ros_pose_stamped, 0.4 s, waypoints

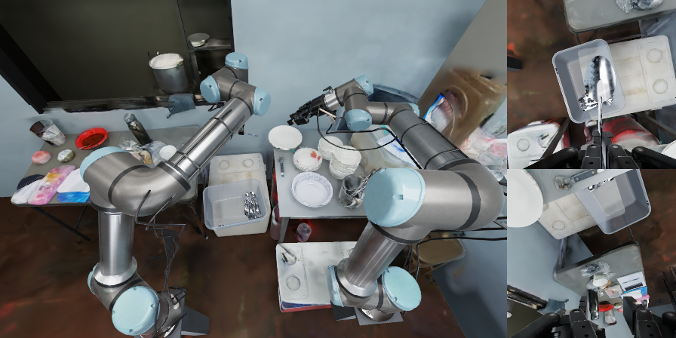R 652 -163 365, 27 72 -64, -92 39 6, 42. L 628 60 332, 0 0 -100, 99 -17 0, 5. Camera -97 50 971, 62 -3 -78, -7 -100 -1
right_pose: {position: {x: 0.6515, y: -0.1634, z: 0.3647}, orientation: {x: -0.489, y: 0.764, z: 0.253, w: 0.337}}
right_gripper: {position: 0.0421}
left_pose: {position: {x: 0.6280, y: 0.0602, z: 0.3322}, orientation: {x: -0.766, y: -0.643, z: -0.003, w: 0.001}}
left_gripper: {position: 0.0053}

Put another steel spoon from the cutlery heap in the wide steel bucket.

right_pose: {position: {x: 0.6096, y: -0.0485, z: 0.3588}, orientation: {x: -0.571, y: 0.679, z: 0.298, w: 0.351}}
right_gripper: {position: 0.0423}
left_pose: {position: {x: 0.6281, y: 0.0601, z: 0.3322}, orientation: {x: -0.766, y: -0.643, z: -0.003, w: 0.001}}
left_gripper: {position: 0.0000}
